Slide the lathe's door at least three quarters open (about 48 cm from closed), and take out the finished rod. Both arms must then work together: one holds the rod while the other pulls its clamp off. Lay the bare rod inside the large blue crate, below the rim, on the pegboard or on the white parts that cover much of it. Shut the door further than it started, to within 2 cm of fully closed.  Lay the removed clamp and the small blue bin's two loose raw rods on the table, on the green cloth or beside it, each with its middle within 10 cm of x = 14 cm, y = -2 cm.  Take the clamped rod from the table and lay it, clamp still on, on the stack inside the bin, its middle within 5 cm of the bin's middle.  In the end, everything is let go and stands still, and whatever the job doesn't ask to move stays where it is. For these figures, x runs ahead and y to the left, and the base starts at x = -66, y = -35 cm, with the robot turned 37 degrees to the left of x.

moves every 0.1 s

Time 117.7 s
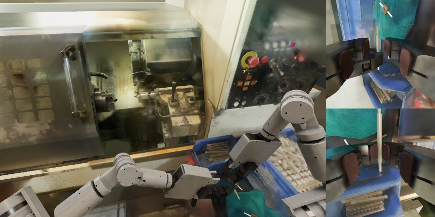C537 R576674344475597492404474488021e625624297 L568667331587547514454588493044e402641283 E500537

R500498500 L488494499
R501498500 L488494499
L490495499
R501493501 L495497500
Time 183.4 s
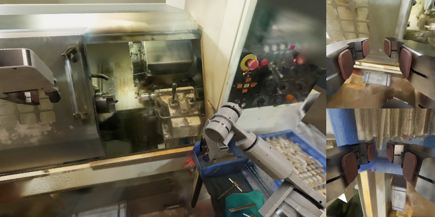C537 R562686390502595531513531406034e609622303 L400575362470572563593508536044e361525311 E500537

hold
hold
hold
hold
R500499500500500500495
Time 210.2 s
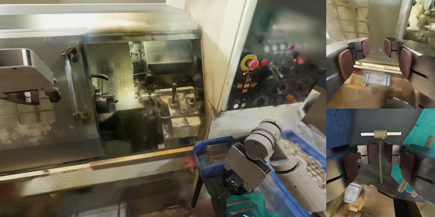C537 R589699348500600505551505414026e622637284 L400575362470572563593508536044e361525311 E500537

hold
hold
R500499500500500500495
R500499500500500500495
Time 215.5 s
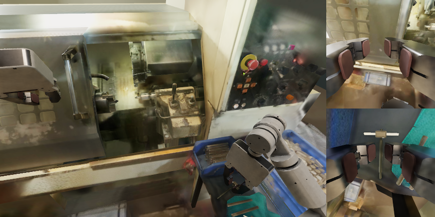C537 R589694348500600505552504414028e619636287 L400575362470572563593508536044e361525311 E500537

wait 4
R500501500
R500502500499501501500
hold
R501501500
R500502500
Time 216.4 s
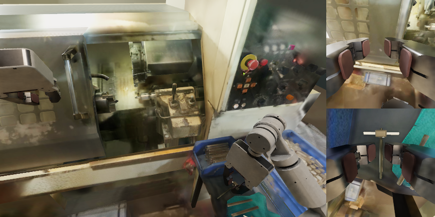C537 R588694348499600504551504414028e619636287 L400575362470572563593508536044e361525311 E500537

R500502500499500501500
R501502500
R501502500499501500500
Re494501499
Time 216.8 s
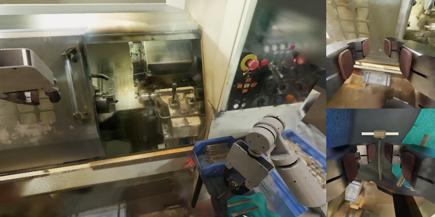C537 R589696347498600503550503413028e619636286 L400575362470572563593508536044e361525311 E500537

R500501500
R499502500
R500502500
R500502500
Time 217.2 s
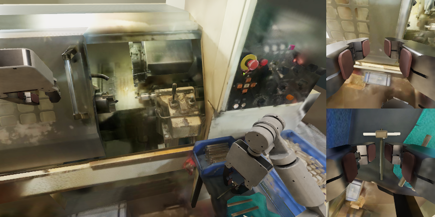C537 R589696348498600503550504413028e618636286 L400575362470572563593508536044e361525311 E500537

R500502500
R500502500
hold
R501501500
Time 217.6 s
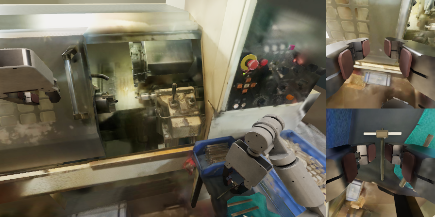C537 R588697348498600503550504413028e618636286 L400575362470572563593508536044e361525311 E500537

R500501500
R500502500
hold
R500500500
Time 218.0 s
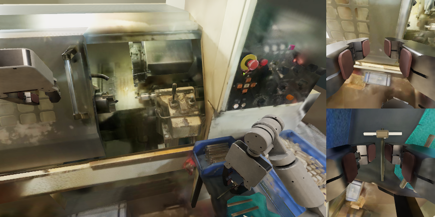C537 R588697348498600503550504413028e618636286 L400575362470572563593508536044e361525311 E500537

R499501501
hold
hold
R500500500e495502498
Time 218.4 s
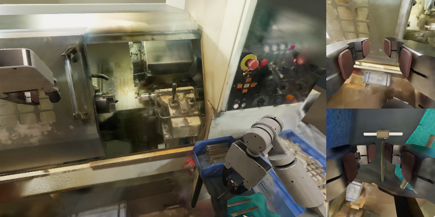C537 R588698349498600503549504413028e618636286 L400575362470572563593508536044e361525311 E500537

R500500500e495502498
R499501500
hold
hold
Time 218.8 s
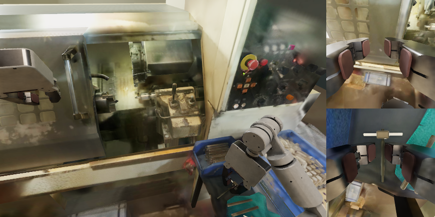C537 R588698349498600503550504413028e617637286 L400575362470572563593508536044e361525311 E500537

hold
R500501500
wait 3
R500500500
hold
R500501500
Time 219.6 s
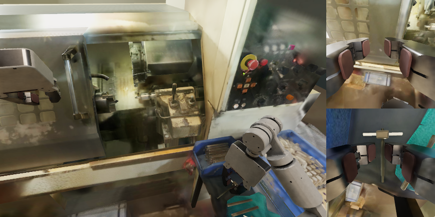C537 R588698349498600503550504413028e617637285 L400575362470572563593508536044e361525311 E500537

hold
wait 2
R500500500
Re495502498
R500501500e495502498
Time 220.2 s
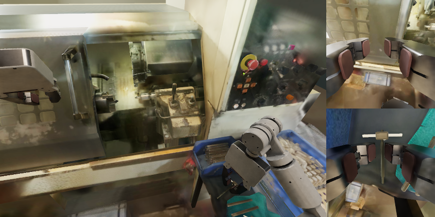C537 R588699349498600503550504413028e616637285 L400575362470572563593508536044e361525311 E500537

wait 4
R500499500
R500498500
R500497500
hold
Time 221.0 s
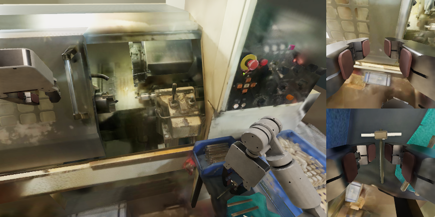C537 R588699349498600503550503413028e616638285 L400575362470572563593508536044e361525311 E500537

hold
hold
R499500500500500500495
R499500500500500500495
R500500500500500500494
